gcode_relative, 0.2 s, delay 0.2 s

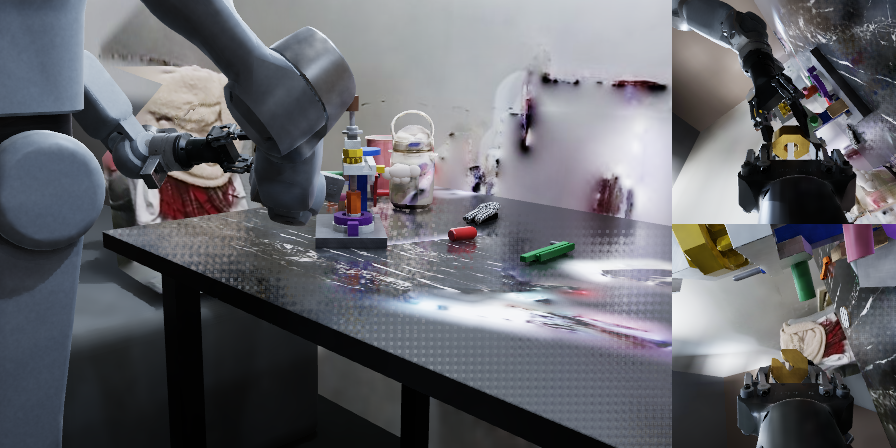R 470 110 147, 45 89 8, -22 20 -96, 58. L 471 112 148, 46 -88 8, 53 20 -83, 54. Camera -278 -1018 304, 61 76 -22, 78 -62 0

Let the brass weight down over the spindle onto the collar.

T1 G91 G1 X0.0 Y0.0 Z0.0 A0.0 B0.0 C0.0 S13.6
T2 G91 G1 X0.0 Y0.0 Z0.0 A0.0 B0.0 C0.0 S12.8
